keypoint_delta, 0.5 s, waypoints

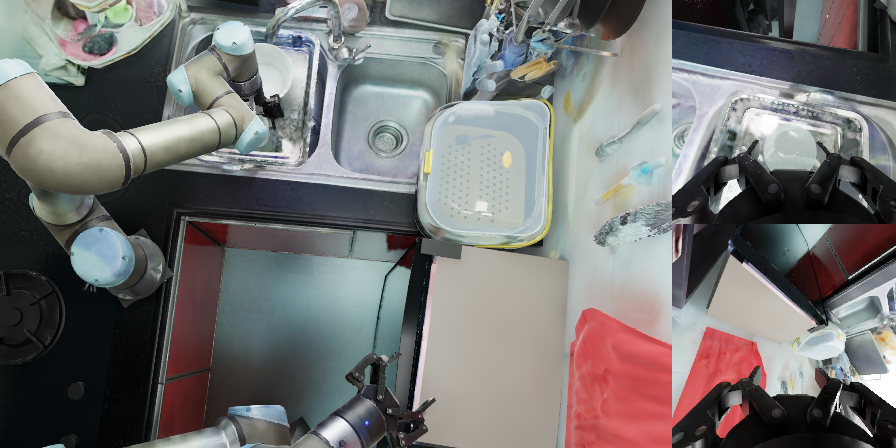R 130 1063 -69, 69 54 48, -57 1 82, 87. L -200 1456 503, 3 96 -28, -100 0 -9, 87. Camera 1660, 0 98 18, 100 0 0

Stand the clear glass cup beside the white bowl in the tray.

R500500500503500496497500504 L500391495496500499505500500
